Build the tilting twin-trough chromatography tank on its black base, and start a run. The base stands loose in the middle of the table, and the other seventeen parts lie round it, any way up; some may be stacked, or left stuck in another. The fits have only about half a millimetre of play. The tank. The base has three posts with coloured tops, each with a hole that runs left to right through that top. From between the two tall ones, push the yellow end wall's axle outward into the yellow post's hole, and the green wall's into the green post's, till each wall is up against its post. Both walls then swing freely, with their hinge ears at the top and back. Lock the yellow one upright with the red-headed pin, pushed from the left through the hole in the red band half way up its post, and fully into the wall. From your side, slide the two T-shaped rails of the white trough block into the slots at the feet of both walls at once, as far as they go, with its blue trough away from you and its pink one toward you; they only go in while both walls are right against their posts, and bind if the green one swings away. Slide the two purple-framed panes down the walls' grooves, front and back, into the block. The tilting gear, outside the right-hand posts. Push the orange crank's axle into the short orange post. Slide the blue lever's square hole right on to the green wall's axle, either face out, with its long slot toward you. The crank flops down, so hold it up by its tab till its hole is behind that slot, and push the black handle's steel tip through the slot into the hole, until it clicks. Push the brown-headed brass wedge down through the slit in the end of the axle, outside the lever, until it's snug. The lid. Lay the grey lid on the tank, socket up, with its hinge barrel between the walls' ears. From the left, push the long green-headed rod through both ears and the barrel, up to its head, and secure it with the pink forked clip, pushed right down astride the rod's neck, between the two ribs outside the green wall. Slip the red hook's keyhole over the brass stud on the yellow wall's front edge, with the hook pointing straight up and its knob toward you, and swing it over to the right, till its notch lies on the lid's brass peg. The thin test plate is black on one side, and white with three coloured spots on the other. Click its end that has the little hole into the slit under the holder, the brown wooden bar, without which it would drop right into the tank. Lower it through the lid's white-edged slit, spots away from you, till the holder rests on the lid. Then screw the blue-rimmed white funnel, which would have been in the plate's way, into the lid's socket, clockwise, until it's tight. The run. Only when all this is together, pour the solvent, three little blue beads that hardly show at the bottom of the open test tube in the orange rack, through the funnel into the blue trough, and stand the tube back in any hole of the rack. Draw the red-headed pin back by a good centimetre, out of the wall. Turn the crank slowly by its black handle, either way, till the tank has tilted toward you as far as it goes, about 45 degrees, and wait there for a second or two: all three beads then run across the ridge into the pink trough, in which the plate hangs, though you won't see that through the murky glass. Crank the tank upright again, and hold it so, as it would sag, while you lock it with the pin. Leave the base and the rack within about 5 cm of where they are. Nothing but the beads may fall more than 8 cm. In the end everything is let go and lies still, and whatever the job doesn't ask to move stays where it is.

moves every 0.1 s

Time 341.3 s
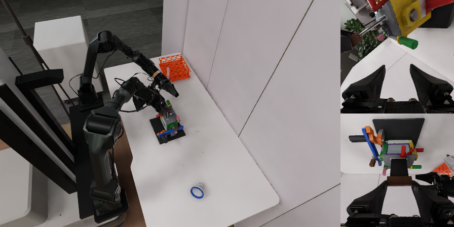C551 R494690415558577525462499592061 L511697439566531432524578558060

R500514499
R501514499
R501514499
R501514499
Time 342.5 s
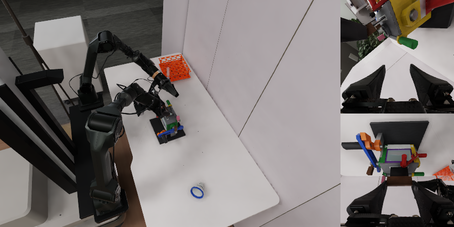C551 R494699414559577525462499593061 L511697439566531432524578558060

R501515498
R502514498
R502514498
R502514498
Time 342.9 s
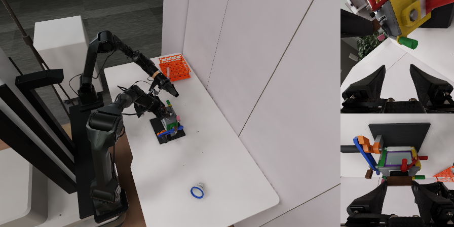C551 R494702414559577525462499592061 L511697439566531432524578558060

R501514498
R501514498
R501514498
R501511498
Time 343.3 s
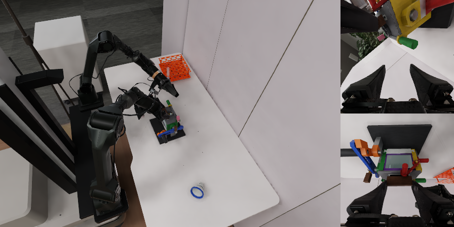C551 R494705414559577525462500592061 L511697439566531432524578558060

R501508498
R502506498
R502506498
R501505499
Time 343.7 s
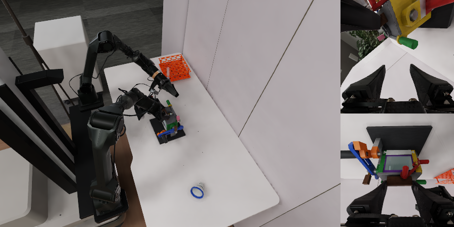C551 R494706415559577525462499592061 L511697439566531432524578558060

R501503499
R501502498
R500502498
R500502498
R500500500
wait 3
R500500500500500500514
